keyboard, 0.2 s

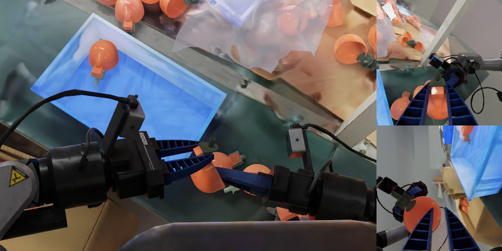R 46 763 150, -96 4 27, 4 100 1, 20. L 21 703 169, 95 21 22, 30 -59 -75, 26. Camera 930, 0 96 29, 100 0 0

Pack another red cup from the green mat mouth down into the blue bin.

R> d7 s1 L> w1 x26
